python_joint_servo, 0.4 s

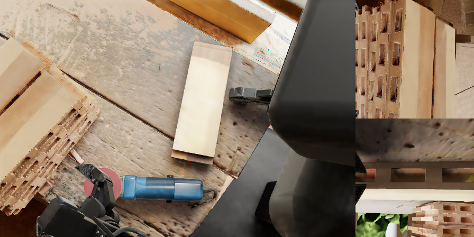R joints -15 -48 116 -111 -1 62 -84, 160 -163 38, 92 29 -26, 25 7 97, 15. L joints 22 17 17 -159 46 78 20, 380 244 247, 81 -8 -58, -11 -99 -2, 108. Camera 168 147 915, 11 -20 -97, -88 -47 0
right.servo_j([-0.268, -0.831, 2.018, -1.933, -0.025, 1.082, -1.472])
right.gripper.move(0.015)
left.servo_j([0.380, 0.303, 0.305, -2.783, 0.801, 1.367, 0.349])
left.gripper.move(0.108)

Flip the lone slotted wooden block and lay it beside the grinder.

right.servo_j([-0.118, -0.967, 1.974, -2.142, 0.147, 1.213, -1.445])
right.gripper.move(0.066)
